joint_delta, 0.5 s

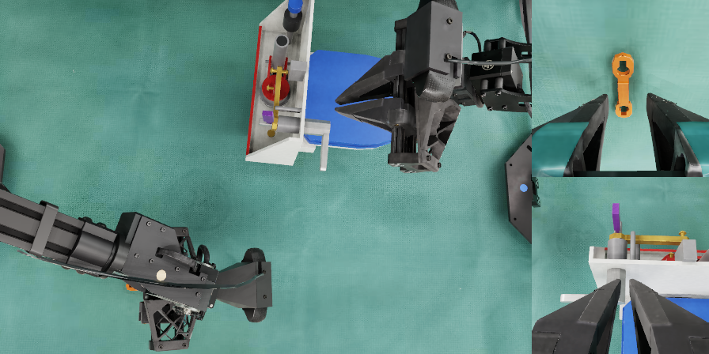R joints -9 -24 38 9 24 -11, 49 -86 250, 6 78 -62, 100 -8 0, 2. L joints -20 25 11 -8 73 -20, -150 147 23, -1 34 -94, -100 -5 -1, 27. Camera -143 22 801, 20 -4 -98, 2 -100 4

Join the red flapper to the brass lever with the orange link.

R500500500500500500499 L505508505495491509499
